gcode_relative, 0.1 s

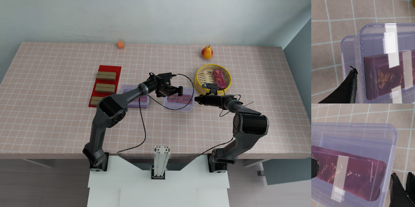R 335 -224 70, 48 45 -75, 15 -89 -43, 13. L 347 -79 99, 22 -43 -87, -17 -90 40, 98. Camera -183 18 999, 46 0 -89, 1 -100 1

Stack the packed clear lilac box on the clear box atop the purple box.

T1 G91 G1 X-0.9 Y-2.3 Z1.2 A-0.4 B0.5 C-0.7 S13.5
T2 G91 G1 X0.2 Y2.8 Z-0.1 A0.7 B0.4 C0.3 S97.4
